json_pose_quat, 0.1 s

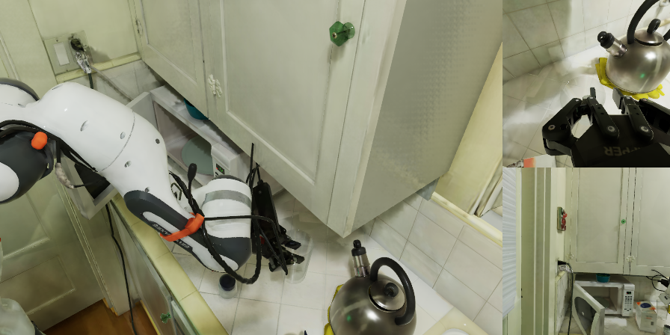R 471 -443 147, 50 -63 -59, -81 -58 -7, 33. Camera -120 -636 944, 67 36 -65, 47 -88 0
{"arm": {"position": [0.471, -0.443, 0.147], "rotation": [0.177, 0.788, -0.420, 0.414], "gripper": 0.033}}

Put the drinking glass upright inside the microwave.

{"arm": {"position": [0.474, -0.448, 0.139], "rotation": [0.171, 0.795, -0.420, 0.402], "gripper": 0.034}}
